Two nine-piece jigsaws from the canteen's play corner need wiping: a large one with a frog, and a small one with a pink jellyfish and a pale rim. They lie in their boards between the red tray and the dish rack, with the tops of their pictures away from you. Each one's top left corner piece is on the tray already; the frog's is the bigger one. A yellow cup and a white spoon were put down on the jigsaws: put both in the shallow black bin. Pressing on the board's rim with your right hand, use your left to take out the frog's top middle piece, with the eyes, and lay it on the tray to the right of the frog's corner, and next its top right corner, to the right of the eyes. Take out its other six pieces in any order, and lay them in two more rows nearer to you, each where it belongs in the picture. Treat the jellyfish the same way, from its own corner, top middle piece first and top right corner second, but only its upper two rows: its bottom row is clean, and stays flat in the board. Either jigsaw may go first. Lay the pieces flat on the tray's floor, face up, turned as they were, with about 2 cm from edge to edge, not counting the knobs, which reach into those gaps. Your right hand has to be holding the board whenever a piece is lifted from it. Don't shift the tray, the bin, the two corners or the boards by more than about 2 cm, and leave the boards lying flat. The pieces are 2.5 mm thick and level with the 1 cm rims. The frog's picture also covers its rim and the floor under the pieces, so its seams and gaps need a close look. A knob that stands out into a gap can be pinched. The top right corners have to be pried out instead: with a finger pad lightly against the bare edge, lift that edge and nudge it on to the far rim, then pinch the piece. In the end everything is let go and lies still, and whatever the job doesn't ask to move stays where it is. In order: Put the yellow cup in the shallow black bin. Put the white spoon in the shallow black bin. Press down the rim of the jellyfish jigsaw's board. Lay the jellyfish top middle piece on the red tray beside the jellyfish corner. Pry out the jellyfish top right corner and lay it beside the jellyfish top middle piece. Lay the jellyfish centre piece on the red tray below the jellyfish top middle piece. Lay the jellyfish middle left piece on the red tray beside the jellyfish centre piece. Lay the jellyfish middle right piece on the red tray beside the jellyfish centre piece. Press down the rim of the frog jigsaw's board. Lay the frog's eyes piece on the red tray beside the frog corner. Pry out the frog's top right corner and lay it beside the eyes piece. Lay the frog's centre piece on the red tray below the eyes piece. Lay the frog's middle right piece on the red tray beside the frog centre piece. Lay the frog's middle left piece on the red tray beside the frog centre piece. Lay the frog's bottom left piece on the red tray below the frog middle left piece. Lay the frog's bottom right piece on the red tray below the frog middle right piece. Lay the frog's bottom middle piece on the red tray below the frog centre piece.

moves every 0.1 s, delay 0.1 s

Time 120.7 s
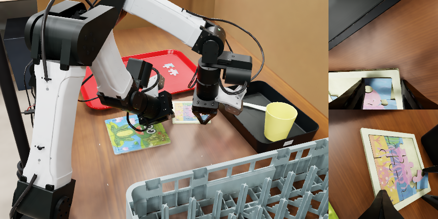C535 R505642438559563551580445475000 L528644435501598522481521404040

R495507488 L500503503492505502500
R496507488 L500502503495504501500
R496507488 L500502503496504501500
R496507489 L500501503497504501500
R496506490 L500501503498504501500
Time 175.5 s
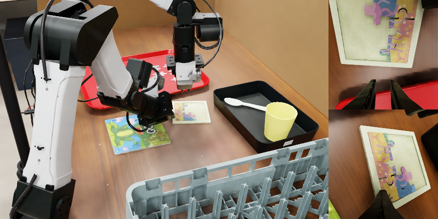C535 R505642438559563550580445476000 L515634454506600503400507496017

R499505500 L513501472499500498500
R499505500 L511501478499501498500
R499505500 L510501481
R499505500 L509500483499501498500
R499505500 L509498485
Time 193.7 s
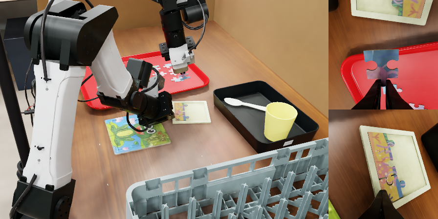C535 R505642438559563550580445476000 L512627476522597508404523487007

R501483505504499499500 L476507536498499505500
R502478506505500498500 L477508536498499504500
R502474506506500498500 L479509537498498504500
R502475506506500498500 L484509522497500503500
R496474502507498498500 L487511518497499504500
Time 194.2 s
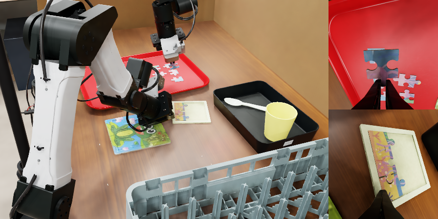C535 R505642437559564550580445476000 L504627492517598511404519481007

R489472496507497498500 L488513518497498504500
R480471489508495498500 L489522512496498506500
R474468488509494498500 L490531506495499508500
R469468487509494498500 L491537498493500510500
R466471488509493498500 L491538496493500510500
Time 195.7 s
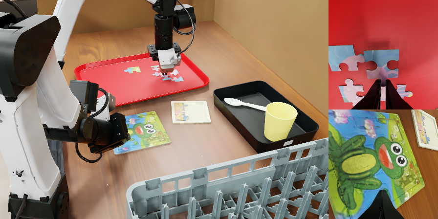C535 R474639410548563560584446490000 L498642495502600504402503479007

R489485498509500499500 L497505499
R491484500510501499500 L498502499
R494483503509501499500 L499502498
R496483504509501499500 L499502498
R495483504509500499500 L499502499
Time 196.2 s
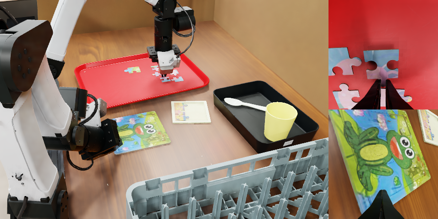C535 R471639407548563562584446490000 L498643495502600502402502479007

R493486502508499499500
R493486503509499499500
R494485505509499499500
R496484506508500499500
R498483507508500499500
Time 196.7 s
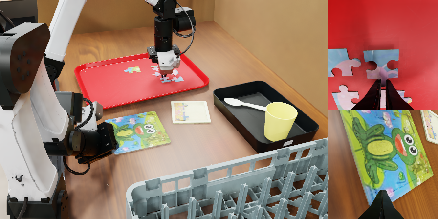C535 R468640405546562563584446492000 L498643495502600502402502479007

R499483508509501500500
R499484508508501500500
R499484508508500500500
R499486507506500499500
R499492504504500499500
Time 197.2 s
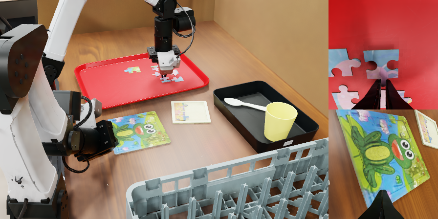C535 R468637406547559566584446489000 L498643495502600502402502479007

R500496502
R500499501
hold
hold
hold
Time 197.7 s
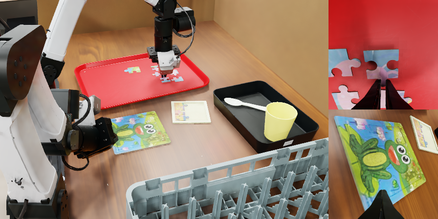C535 R468636407547557567583446488000 L498643495502600502402502479007

hold
R497501500 L498502499
R495502500498500501500 L498504499499500501500
R496502500 L498505499
R499501500 L499504500500500501500
R500499502 L500503500500500501511
R500499502 L500503500500500501511
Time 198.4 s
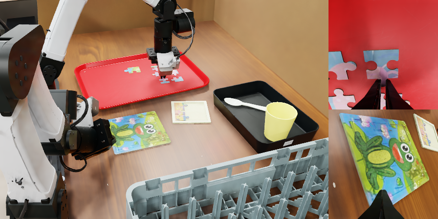C535 R467637406547558566584446489000 L497644495500600502402501479011

R500500502499500500500 L500503500500500501507
R500501502 L500503500
R500501502 L500503500
R500502502 L500503500
R500502501498500500500 L503490502502500497500
R500503501 L507477504503500494500
R500502501 L509467505505500491500
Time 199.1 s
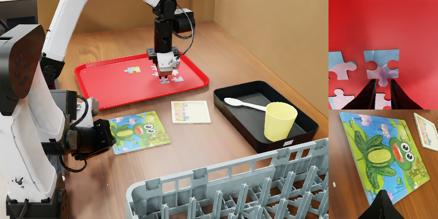C535 R467637406547559566584446489000 L497644495500600502402501479017

R500503501 L511458506506500488500
R500503501 L512454507507500487500
R500504501498500500500 L510457505506500488500
R500503501 L505469491504499492506
R500504501498500500500 L502477477502498494506
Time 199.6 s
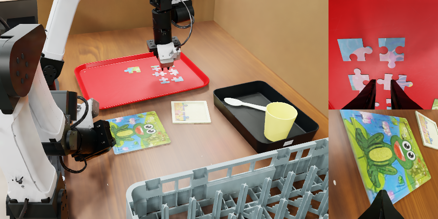C535 R467638406547560565584446490000 L499636496508600505403509479019

R500506500497500500500 L499482465501497495500
R500507499496500500500 L498483458500497495500
R500508499496500499500 L498482459500496495500
R500507499496500499500 L500482460501495494500
R500506500497500500500 L500483459501495494500
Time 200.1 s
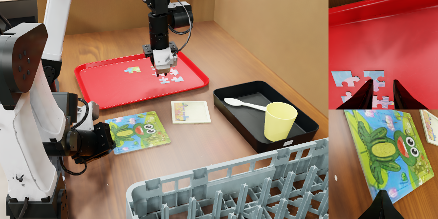C535 R467641404547562563583445492000 L496635479506600503402507480023

R501504501498500500500 L500484460500494494500
R501505500497500500500 L500484460500494494500
R501506500497500500500 L500484460500494494500
R501505500 L500484460500494494500
R501506500497500500500 L500485460500493494500
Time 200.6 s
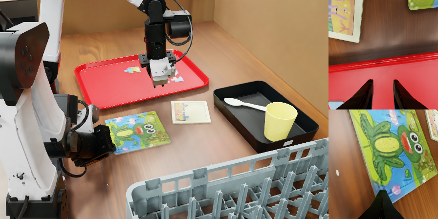C535 R467642404547563562583445492000 L494634463505600502402506479023

R500507499496500500500 L499486459500493494500
R500509498495500500500 L498486460499493494500
R500508498496500500500 L499490461499493494500
R500508498496500500500 L500493463499493494500
R500508498496500501500 L500495465499494494500
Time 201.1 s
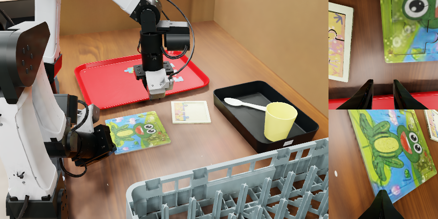C535 R467642404548562562583444492000 L491635444505600501403505476023

R500508498496499501500 L500495473499494494500
R499508498496499501500 L501497479499494495500
R499508498496499501500 L501498483499494495500
R498508498496499501500 L502499485499495496500
R499508497496499501500 L501500487499496497500
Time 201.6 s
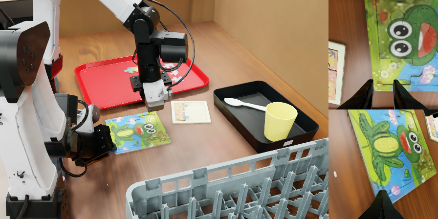C535 R467642404548562561582444492000 L490637434507600500404507473023

R499508497496499501500 L502499491499497497500
R499508497496499501500 L500501494500497498500
R498508497496499501500 L499503497500498499500
R498508497496499501500 L499504498500498500500
R499508497496499501500 L499505498500499501500
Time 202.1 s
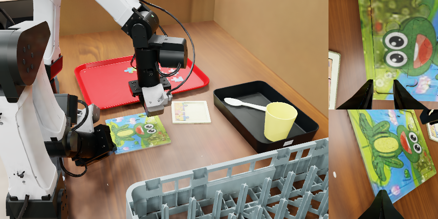C535 R467642404549562561582444492000 L490639433506600500405506471023

R499508497496499501500 L500503498
R499508497496499501500 L502500498
R499508497496499501500 L503497498
R499508497496499501500 L503496497
R498508497496499501500 L503496497
R498508497496499501500 L503496497
R499508497496499501500 L503496498
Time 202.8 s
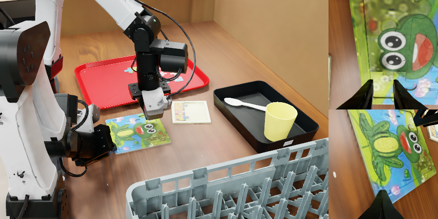C535 R467642404549562561582444492000 L489641433504600501404504471023

R499508497496499502500 L502496498
R499508497496499502500 L501496498
R498508497496499502500 L501496498
R498508497496499501500 L502496498
R498507498496499501500 L502496499
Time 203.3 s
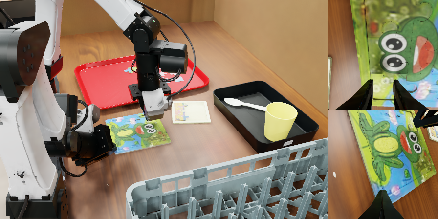C535 R467642404549562561582444492000 L489641432504600501405504470023

R498508497496499501500 L502495500
R499508497496499502500 L502496500
R499508497496499502500 L501498500
R498508497496499502500
R498508497496499501500
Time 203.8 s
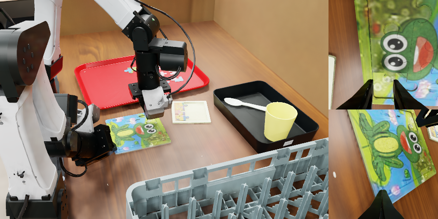C535 R467642404549562561582444492000 L489640432505600500405505470023

R498507498497499501500 L500500501
R498508497496499501500 L499501503501500501500
R499508497496499502500 L499502503
R499508497496499502500 L499503502
R498508497496499502500 L497505503501500502500
R498508497496499501500 L496508503501500503500
R498507498496499501500 L495511503502500504500
R498508497496499502500 L495513503502500505500
R499507497496499502500 L494516504502500506500
R499507498497499502500 L493518504502500507500
R498507498497499502500 L492518504502500507500
R498508497496499501500 L493517504502500506500
R498508497496499501500 L495513504502500505500
R498508497496499501500 L496510503502500504500
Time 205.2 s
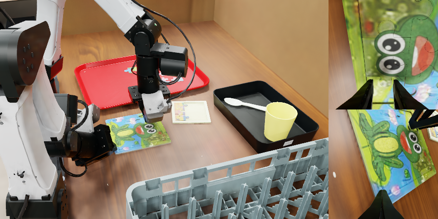C535 R467642404549562561582444492000 L488643433502600501405502470023

R499508497496499502500 L496509503501500504500
R499508497496499502500 L496509503501500504500
R498508497496499502500 L496509503501500503500
R498508497496499501500 L496509503501500503500
R498507498497499501500 L496509503501500504500
R498508497496499502500 L497508503501500503500
R499508497496499502500 L498505502
R498508497496499502500 L498503501
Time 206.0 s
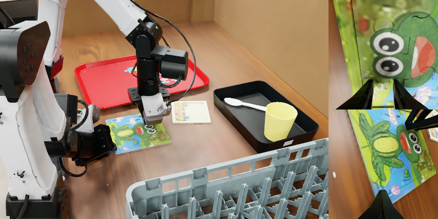C535 R467642404549562561582444492000 L488644433500600502405500470023

R498508497496499502500 L498503501
R498507497496499501500 L498503501
R498507498497499501500 L499503501501500501486
R498507498497499502500 L499503501501500501486
R499508497496499502500 L500503502501500501493
R498508497496499502500 L501503502
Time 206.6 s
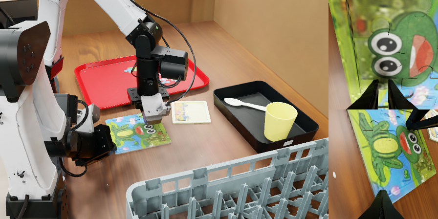C535 R467642404549562561582444492000 L487644433499600501405499470012

R498508497496499502500 L501503502
R498507497496499501500 L501503502
R498507498497499501500 L506490501500500495500
R498507498497499502500 L511477500499500490500
R499508497496499502500 L514467499498500487500
R498508497496499502500 L517458498498500484500
R498508497496499502500 L516459498498500484500
R498507497496499501500 L513464499498500486500
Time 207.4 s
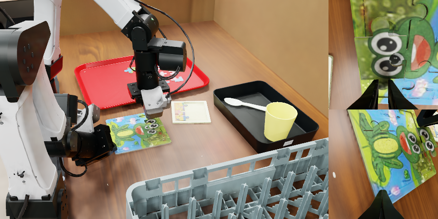C535 R467642404549562561582444492000 L490637432508600499405507470012

R498506498497499501500 L510474500499500490500
R498506498497499501500 L508481501500500492500
R499506498497499501500 L506485501500500494500
R499506498497499501500 L506485501500500494500
R499506498497499501500 L506485500500500494500
R499507497497499501500 L506485500500500494500
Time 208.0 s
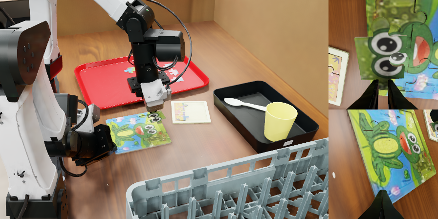C535 R467642404549562561582444492000 L491634432512599498405511470012

R499507497497499501500 L506487501500500495500
R498507497496499501500 L504492501500500497500
R498507497496499501500 L503497500
R499507497497499501500 L503498500
R499506498497499501500 L502498500
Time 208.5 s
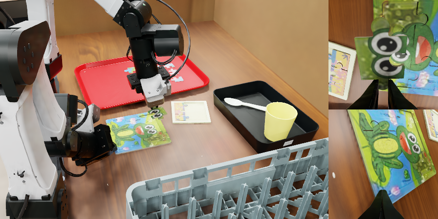C535 R467642404549562561582444491000 L492631432516599498406515470012

R499507497496499501500 L502498499
R498507497496499501500 L502498499
R498506498497499501500 L502498499
R499506498497499501500 L502498500
R499506498497499501500 L502498500
R499507497497499501500 L502498499
R498507497497499501500 L502499500
R498507496496499501500 L501499500
R499507496496499501500
R499507497497499501500
R499506498497499501500
R498507496496499501500
R498507496496499501500 L497497514501500500500
R499506498497499501500 L493494528502500501500
R499506498497499501500 L489495540503501502500
R499506497497499501500 L484499543503502504500
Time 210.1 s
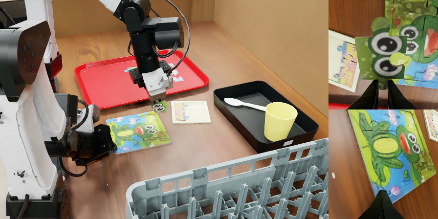C535 R467642405549562561582444491000 L493628437519598498407518468012

R498506497497499501500 L481505543503504505500
R498507497497499501500 L481508530503504506500
R499507497497499501500 L479510529502505506500
R499507496496499501500 L478510532502504506500
R499507496496499501500 L477510540502503506500
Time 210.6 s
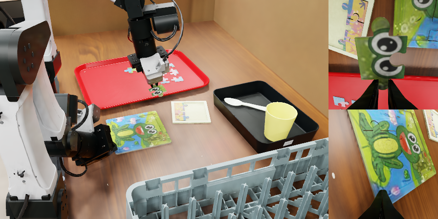C535 R467642405549562561582444491000 L490626455519598503407519469012

R498507497497499501500 L480510527501504506500
R498506498497499501500 L480511526501505506500
R499507496496499501500 L479511530500504507500
R499507496497499501500 L477511537500504507500
R499506498497499502500 L481510525500504506500
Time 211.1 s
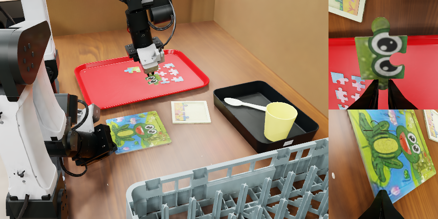C535 R468642405549562561582444491000 L487626472518598506407519469012

R498507496496499501500 L483510523499505505500
R498507497497498501500 L482510527499504506500
R498506498497499501500 L481510535499504506500
R498507496496499501500 L486510524499504505500
R498507497497499501500 L489513524499505505500
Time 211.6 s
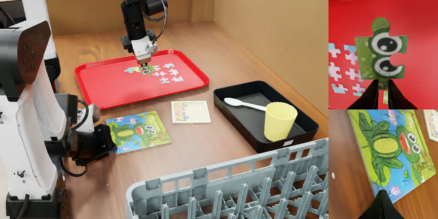C535 R468642405549562561582444491000 L481626486516598509406518471012

R499506497497499502500 L489516528498504505500
R499507496496499501500 L487519535498504505500
R498507497497499501500 L490517526498504504500
R498506498497498502500 L492520521499505504500
R499507496497499501500 L494522519499504504500
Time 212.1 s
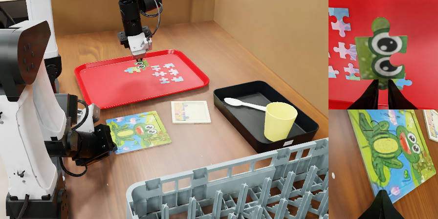C535 R468642405549562561582444491000 L478629498513599511405516472012

R498507497497498501500 L494521515499503504500
R498507496496498501500 L493523505496503506500
R498507496496498501500 L493524498495502507500
R497507497496498501500 L492526496494501508500
R498507497497498501500 L492524495494500507500
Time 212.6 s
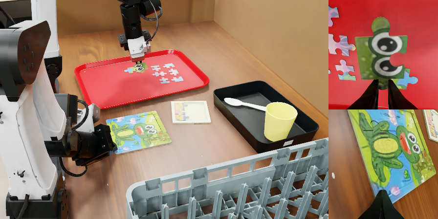C535 R468642405549562561582444491000 L476634502510599509404512475012

R498506497497499502500 L493521496495500506500
R498507496496498501500 L493520495495500506500
R498507497497498501500 L493520495495500506500
R498506498497498501500 L493520495495500506500
R497507496496498501500 L494518495496500505500
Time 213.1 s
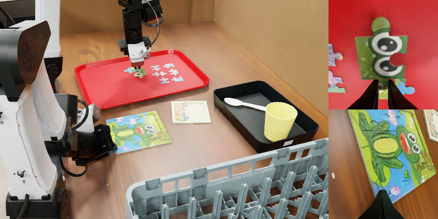C535 R468642405549562561582444491000 L475639501505600506403506475012

R498507496496498501500 L494516496496500505500
R498507497497498501500 L494514496496500504500
R498506497497499502500 L494513496497500504500
R498507496496498501500 L495511496497500504500
R498507497497498501500 L495511496497499504500
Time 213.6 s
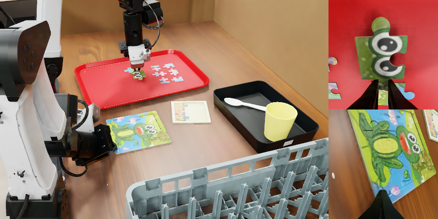C535 R468642405549562561582444491000 L475640501504600505403505475012

R498506498497498502500 L495511496497499504500
R498507496496498501500 L495511496497499504500
R497507497497498501500 L495509497497500503500
R497507497497498501500 L497505498
R498507496496498502500 L498502499
R498507496496499501500
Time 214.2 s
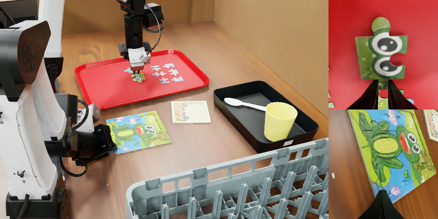C535 R468642405549562561582444491000 L474643501501600503403502475012

R497507497497498501500
R498506498497499502500
R499507496496499501500
R498506497497499501500
R498506498497499501500 L499502498
R499506497497499502500 L499504498499500501500
R499506497497499502500 L498506497
R498506498497499501500 L498506497
R497506498497498501500 L498504497499500501513
R498506498497498502500 L498503497499500501513
R499506497497499502500 L498503497499500501507
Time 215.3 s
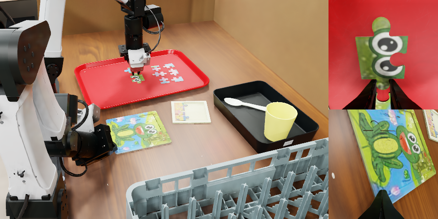C535 R468642405549562561582444491000 L474644501500600502403501475020

R497506497497498501500 L498503497
R497506498497498501500 L498503497
R498507497497498502500 L498503497
R498507497497499502500 L502490500502500497500
R497507496496498501500 L506477503505500494500
R497507497496498501500 L508467505507500491500
R498507497497499502500 L511459508510500488500
R498506497497499502500 L509462507509500489500
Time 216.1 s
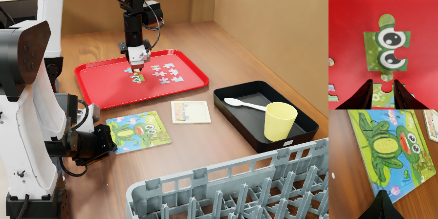C535 R468642405549562561582444491000 L476638502506600507404508475024

R498506497497499501500 L506469505507500491500
R498506498497498501500 L505479493504492494540
R498506498497499502500 L507486481501485496540
R498507497497499501500 L508490468499479497522
R498506498497498502500 L508492461498475498505
